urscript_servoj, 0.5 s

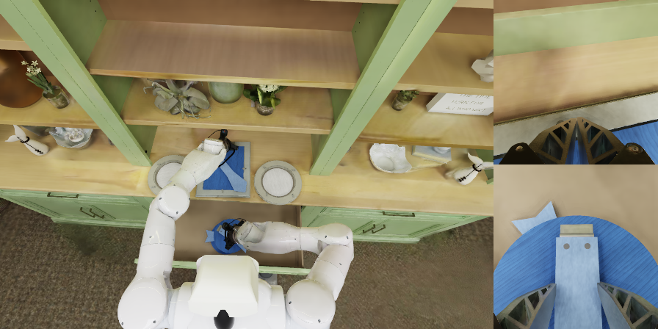R joints -36 -55 -14 -108 77 39 -28, 295 39 88, 20 36 -91, 87 -48 0, 39. L joints 7 -85 33 -31 -126 26 12, 737 76 231, 63 -12 -77, -19 -98 0, 0. Camera 41 -38 1353, 46 1 -89, 4 -100 1
servoj([-0.6254, -0.9678, -0.2447, -1.8778, 1.3387, 0.6782, -0.4832]) # right
rq_move(139) # right
servoj([0.1307, -1.4887, 0.5777, -0.5403, -2.1985, 0.4619, 0.2034]) # left
rq_move(255) # left

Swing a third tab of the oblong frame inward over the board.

servoj([-0.6095, -0.9711, -0.2637, -1.8782, 1.3537, 0.6635, -0.4874]) # right
rq_move(178) # right
servoj([0.1720, -1.5205, 0.5970, -0.4246, -2.1728, 0.4764, 0.1250]) # left
